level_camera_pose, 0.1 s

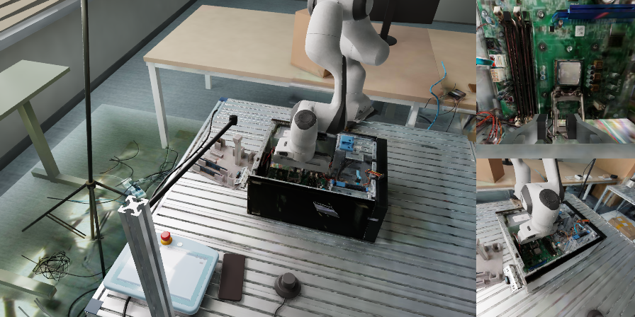R 232 924 1017, 7 97 22, -96 1 29, 22. Camera 988, 0 65 76, 100 0 0
R558731504507597522404501529022

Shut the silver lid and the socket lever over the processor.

R558734505507597522404500529023
